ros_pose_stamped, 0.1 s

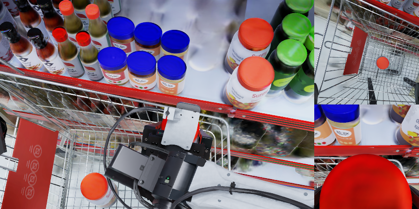R 270 -61 123, 71 -31 -63, -39 -92 2, 80. L 274 276 292, 44 -2 -90, 1 -100 2, 98. Camera 58 26 802, 38 -7 -92, -19 -98 0
right_pose: {position: {x: 0.2698, y: -0.0606, z: 0.1231}, orientation: {x: 0.886, y: -0.173, z: 0.419, w: 0.093}}
right_gripper: {position: 0.0801}
left_pose: {position: {x: 0.2744, y: 0.2757, z: 0.2915}, orientation: {x: 0.974, y: 0.007, z: 0.226, w: 0.009}}
left_gripper: {position: 0.0982}

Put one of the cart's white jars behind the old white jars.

right_pose: {position: {x: 0.2792, y: -0.1039, z: 0.1792}, orientation: {x: 0.871, y: -0.164, z: 0.453, w: 0.092}}
right_gripper: {position: 0.0551}
left_pose: {position: {x: 0.2744, y: 0.2756, z: 0.2916}, orientation: {x: 0.974, y: 0.007, z: 0.226, w: 0.010}}
